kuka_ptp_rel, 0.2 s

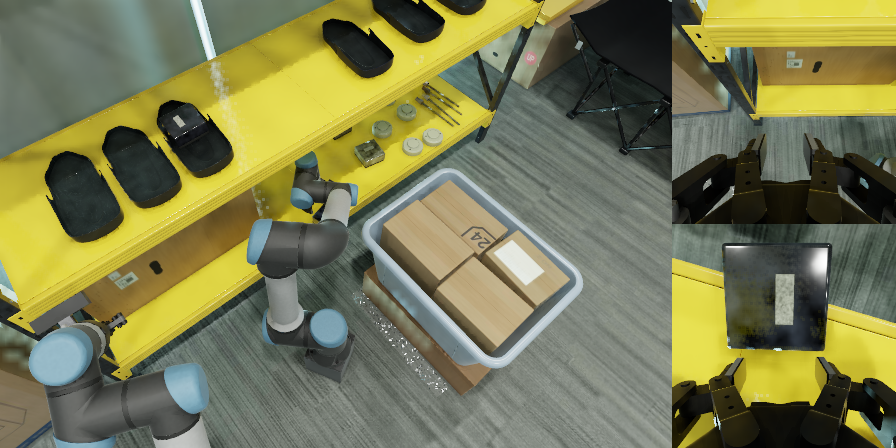R joints -254 -79 113 -126 -94 118, 250 -714 73, -6 -5 -100, 22 97 -6, 63. L joints -232 -108 66 -76 -79 -20, 370 72 618, 43 -24 -87, -49 -87 0, 35. Camera -183 142 1503, 19 -48 -86, -93 -38 0

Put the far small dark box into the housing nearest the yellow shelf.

R: PTP_REL {A1 1.90, A2 -5.28, A3 10.51, A4 -15.54, A5 -4.88, A6 -2.59}
R: GRIP(63.4)
L: GRIP(35.3)
